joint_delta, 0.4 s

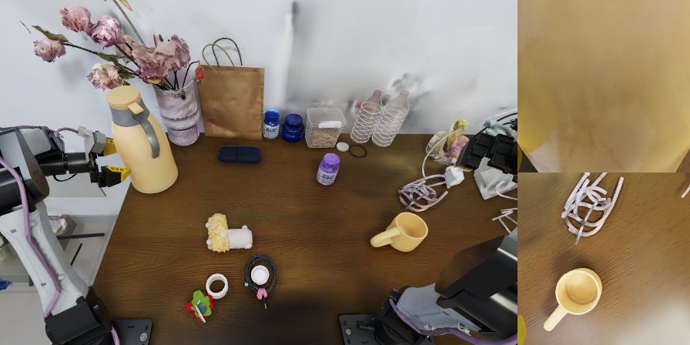R joints -43 76 97 -83 -5 -9, 213 -486 303, 40 -24 -88, -53 -85 0, 94. L joints 27 130 95 -63 72 99, 435 360 109, 41 -86 -31, -91 -42 -2, 94. Camera -120 -1 698, 65 -4 -76, -3 -100 3

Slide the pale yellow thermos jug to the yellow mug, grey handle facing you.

L413491490500527480500
